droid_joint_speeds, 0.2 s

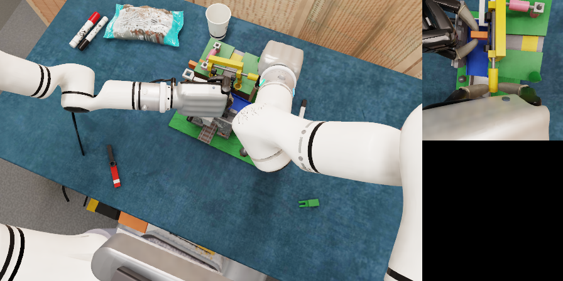R joints 96 -80 12 -93 28 62 -47, 474 -23 201, -9 27 -96, 99 7 -7, 13, tips -4 79 123, -2 117 129, -9 86 77, -27 86 72, -46 90 69. L joints -53 -84 -8 -76 117 52 63, 438 61 169, 84 -6 -53, -5 -100 3, 10, tips -2 79 131, 0 115 139, 10 86 85, 28 87 81, 46 93 78. Camera 132 -46 767, 28 11 -95, 39 -92 0

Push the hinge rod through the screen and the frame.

[0.01, -0.01, 0.00, 0.01, 0.01, 0.00, -0.01, 1.00, 0.000, 0.000, 0.000, 0.000, 0.000, 0.000, 0.000, 0.000, 0.000, 0.000, 0.000, 0.000, 0.000, 0.000, 0.000, 0.00, 0.00, 0.00, 0.00, 0.00, 0.00, 0.00, 1.00, 0.000, 0.000, 0.000, 0.000, 0.000, 0.000, 0.000, 0.000, 0.000, 0.000, 0.000, 0.000, 0.000, 0.000, 0.000]
